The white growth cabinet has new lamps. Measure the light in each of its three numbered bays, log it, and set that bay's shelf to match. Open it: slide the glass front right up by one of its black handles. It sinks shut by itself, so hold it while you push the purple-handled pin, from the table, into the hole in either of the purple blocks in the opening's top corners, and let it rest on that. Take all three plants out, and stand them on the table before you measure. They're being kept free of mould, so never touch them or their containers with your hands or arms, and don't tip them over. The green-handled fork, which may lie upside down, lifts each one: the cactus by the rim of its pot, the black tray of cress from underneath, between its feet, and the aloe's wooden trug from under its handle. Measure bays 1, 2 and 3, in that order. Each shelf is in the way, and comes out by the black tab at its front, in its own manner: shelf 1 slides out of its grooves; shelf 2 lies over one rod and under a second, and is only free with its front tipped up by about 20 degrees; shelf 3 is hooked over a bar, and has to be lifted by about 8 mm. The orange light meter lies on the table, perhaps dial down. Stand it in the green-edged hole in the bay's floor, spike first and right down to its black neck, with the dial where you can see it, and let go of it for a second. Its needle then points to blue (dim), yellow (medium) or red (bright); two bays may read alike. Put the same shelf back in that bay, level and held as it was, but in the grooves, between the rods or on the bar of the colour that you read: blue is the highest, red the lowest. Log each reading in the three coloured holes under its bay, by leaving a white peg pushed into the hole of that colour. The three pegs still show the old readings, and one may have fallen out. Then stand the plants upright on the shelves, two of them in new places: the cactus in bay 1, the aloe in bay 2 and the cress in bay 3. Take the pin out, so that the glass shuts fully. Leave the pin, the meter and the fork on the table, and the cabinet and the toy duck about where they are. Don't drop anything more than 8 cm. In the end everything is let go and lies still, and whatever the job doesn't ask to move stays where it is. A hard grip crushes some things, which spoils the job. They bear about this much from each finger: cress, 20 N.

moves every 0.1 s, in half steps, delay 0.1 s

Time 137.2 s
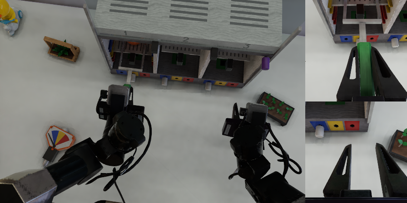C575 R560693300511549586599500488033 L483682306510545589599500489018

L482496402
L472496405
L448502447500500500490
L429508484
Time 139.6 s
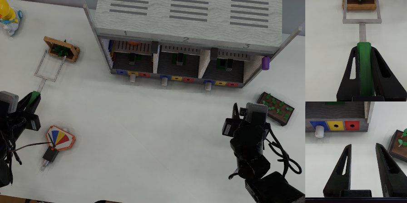C575 R560693300511549586599500488033 L421696308527545585595500470018

L519498558
L521500558
L518500556
L512500541
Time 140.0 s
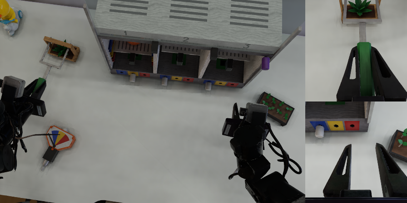C575 R560693300511549586599500488033 L424695317527544585595501470018

L506500527500500500490
L502486514
L503470506502500500490
L500464502
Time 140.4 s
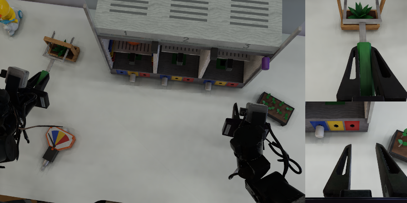C575 R560693300511549586599500488033 L425695322527546585595500470018

L500468502
L500480502
L501484504
L501488504
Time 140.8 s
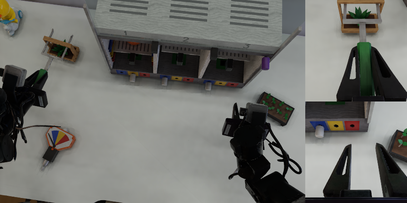C575 R560693300511549586599500488033 L425692321527545585595500470018

L500490502
L501490504
L501490504
L500492502
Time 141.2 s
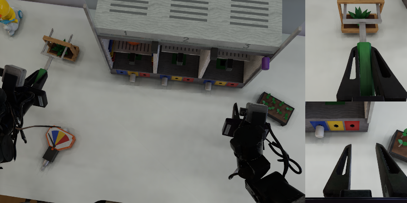C575 R560693300511549586599500488033 L425691321527545585595500470018

L500496500
hold
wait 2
L500490502
L498482502
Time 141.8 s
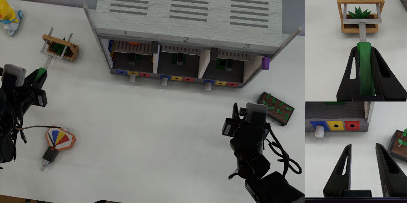C575 R560693300511549586599500488033 L425691322527544585595501470018

L500468500
L499462494
L499472482
L500484472500498500490
